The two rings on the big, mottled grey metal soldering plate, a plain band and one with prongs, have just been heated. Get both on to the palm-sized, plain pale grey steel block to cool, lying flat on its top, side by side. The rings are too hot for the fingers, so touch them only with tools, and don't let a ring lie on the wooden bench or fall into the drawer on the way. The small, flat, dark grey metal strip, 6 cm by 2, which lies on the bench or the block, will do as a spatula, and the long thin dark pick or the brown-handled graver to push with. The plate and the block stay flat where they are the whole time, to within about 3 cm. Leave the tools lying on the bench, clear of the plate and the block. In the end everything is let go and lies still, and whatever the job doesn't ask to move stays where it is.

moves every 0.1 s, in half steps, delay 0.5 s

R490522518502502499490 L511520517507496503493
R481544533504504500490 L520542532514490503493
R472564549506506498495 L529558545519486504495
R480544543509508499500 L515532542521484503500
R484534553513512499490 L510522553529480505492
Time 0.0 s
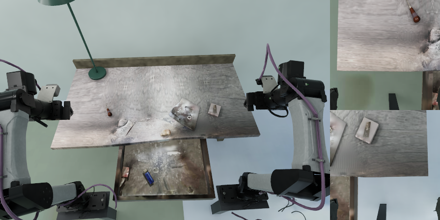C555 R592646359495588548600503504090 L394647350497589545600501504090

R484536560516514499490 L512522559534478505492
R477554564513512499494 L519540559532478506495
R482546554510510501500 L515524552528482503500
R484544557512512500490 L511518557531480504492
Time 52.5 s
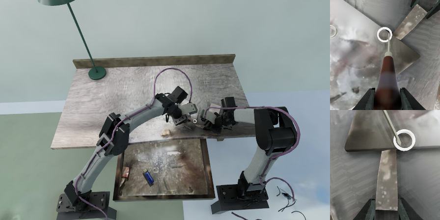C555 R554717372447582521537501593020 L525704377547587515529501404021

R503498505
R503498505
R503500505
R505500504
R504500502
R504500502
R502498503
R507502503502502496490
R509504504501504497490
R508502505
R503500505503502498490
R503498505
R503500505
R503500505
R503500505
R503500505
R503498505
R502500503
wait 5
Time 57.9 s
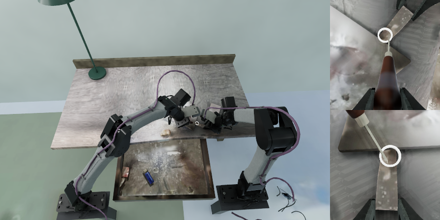C555 R554717373448582523538498593020 L529705374547587515526502404021

R500500496
R502500496
hold
R502500496
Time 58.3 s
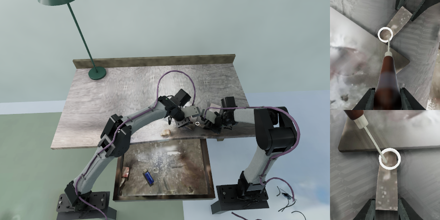C555 R554717373448582523538498593020 L529705373547587514526501403021

R501498497
hold
L498478504502500496490
R501498497 L496456509506498494490
R501498497 L499432510510498489490
L499408513513498487490
L501384513515498483490
L506364517520498480490
L488374536520494480490
L469390555517490482490
R500482507507500500490 L444418553515490486490
R500462514513500501490 L420442553512490490490
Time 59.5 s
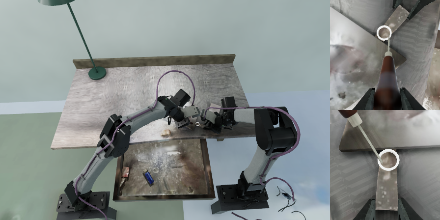C555 R554717372448582522538499593020 L528701372549586514526502403021

R497452518510500505490 L424460563509490492490
R496448519505498508490 L446460579510490489490
R494452520500498512490 L466464588511492488490
R502448529500498514490 L487490587510492489490
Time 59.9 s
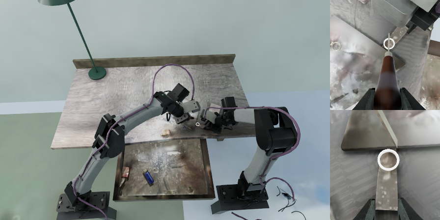C555 R554717372448583522538499593020 L526692375552583518528503404021

R507444533499498517490 L502528577506492494490
R504456528500496514490 L507540552
R520474535499496513490 L524542530
R534496538496494509490 L541528519507500496490
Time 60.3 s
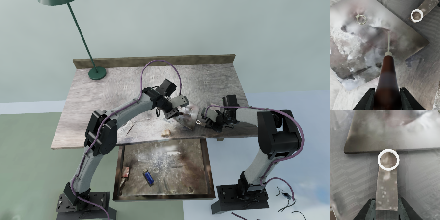C555 R555711373448582524538498592020 L513692384551584521536501407021

R553506549497496507490 L540500522510498494490
R561510554499496506490 L532486524512498492490
R557508552500494507490 L520476523512498492490
R553508554500492507490 L508472528512496492490
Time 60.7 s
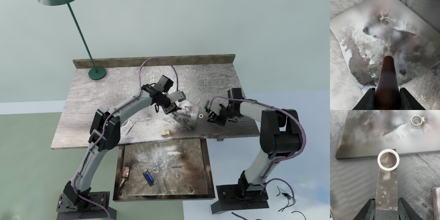C555 R558704378445580525540498592020 L513701391549585520539500408021

R552508552500492507490 L507472529512496492490
R546508546500494507490 L507474526512496492490
R532508532501494509490 L506474525511498495490
R523508525500494507490 L506476525511498495490
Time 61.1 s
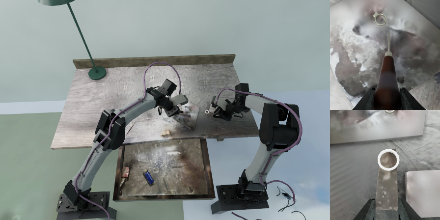C555 R569705387446581525542500591020 L517705390550585519538499407021

R518508524498494508490 L503476524511498495490
R517508527500494507490 L503476524511498495490
R515508524500496507490 L503476524511498495490
R511510517498496508490 L503476524511498495490
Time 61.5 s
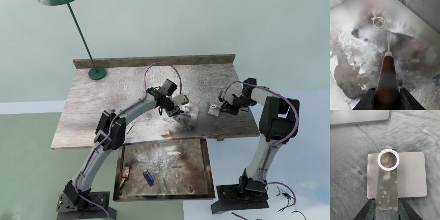C555 R579705395447581525542499591020 L517704390550584520538499408021

R507510515498496508490 L503476524511498495490
R503516512497498502490 L504478521510498496490
R501520509496498493490 L503478519508498497490
R503526508492498488490 L501482516506498498490
